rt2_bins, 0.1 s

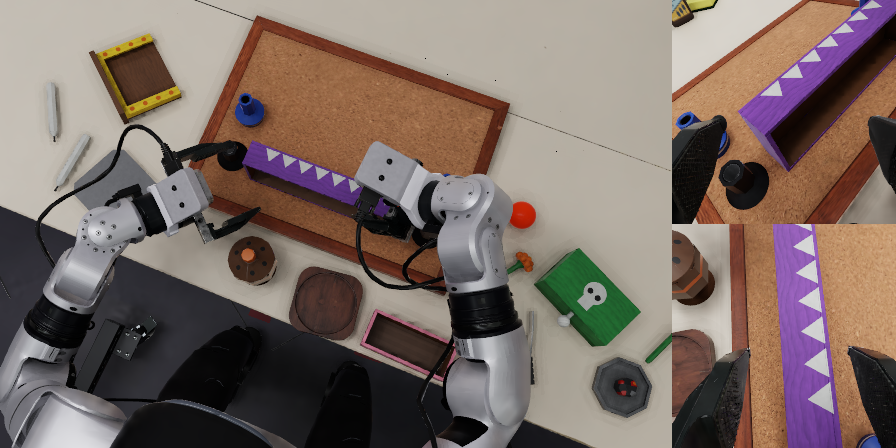R 350 -8 115, 3 67 -74, 100 -5 -1, 57. L 313 153 102, 74 -58 -35, -67 -71 -23, 82. Camera 147 -46 849, 21 8 -97, 37 -93 0

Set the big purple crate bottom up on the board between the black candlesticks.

0 129 130 128 126 129 131 79 128 128 128 128 128 128 0
